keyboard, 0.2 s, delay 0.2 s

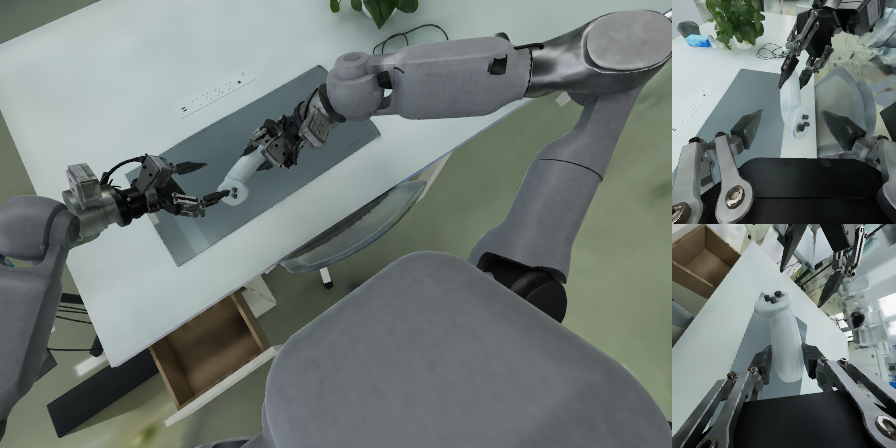R -184 652 356, -73 68 -9, -65 -65 39, 42. L -246 622 301, 65 54 54, 67 -6 -74, 83. Camera 915, 0 95 31, 100 0 0

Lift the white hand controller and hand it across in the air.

R> x42 L> d11 f9 w9 x13
